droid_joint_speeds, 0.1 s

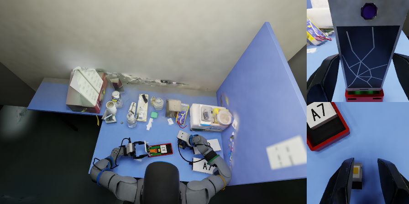R joints -43 -55 43 -4 26 38 47, 288 -124 55, 19 50 -85, 95 -32 3, 29. L joints -30 67 -79 16 -69 -58 -51, 213 88 102, 21 -98 1, -98 -21 -1, 64. Camera 6 42 1026, 50 2 -87, 8 -100 2

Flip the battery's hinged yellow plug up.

[-0.16, 0.12, 0.18, -0.13, -0.11, 0.13, 0.04, 0.65, 0.00, 0.00, 0.00, 0.00, 0.00, 0.00, 0.00, 0.37]
